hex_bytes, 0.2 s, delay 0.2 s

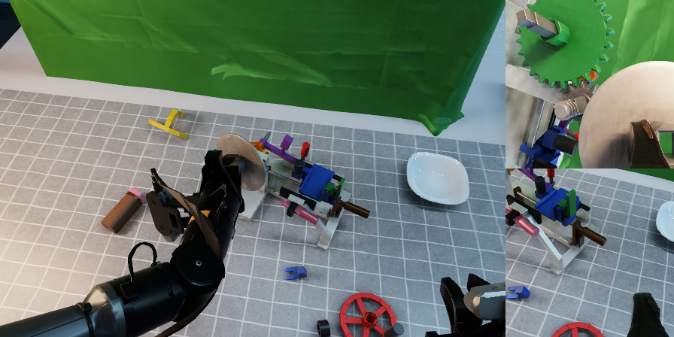R 248 428 130, -2 53 85, 99 -9 8, 22. L -34 468 327, 17 35 92, -10 -92 37, 26. Camera 661, 0 82 58, 100 0 0

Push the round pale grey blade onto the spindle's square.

800800800800800800CA083970580C7898316BDFFF
